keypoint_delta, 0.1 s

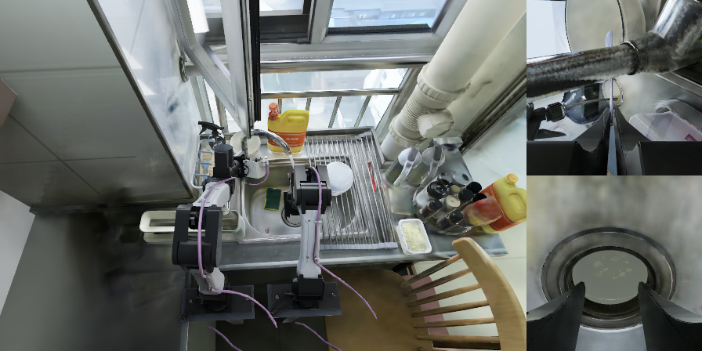R 132 1171 477, 1 96 26, 100 -2 4, 48. L -113 885 578, 27 57 78, 12 78 -61, 4. Camera 982, 0 87 50, 100 0 0

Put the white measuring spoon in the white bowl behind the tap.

R499501501496499504505499504 L501491507501507497498486511
